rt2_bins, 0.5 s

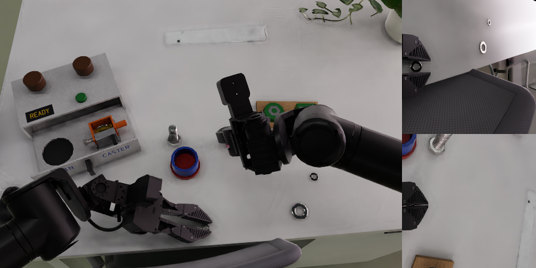R 529 -55 41, 52 16 -84, 29 -96 0, 1. L 317 18 19, -14 -81 -57, -98 18 -1, 18. Camera 147 37 767, 47 -4 -88, -8 -100 0

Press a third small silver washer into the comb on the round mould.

0 128 128 120 128 128 128 255 128 128 128 128 128 128 255
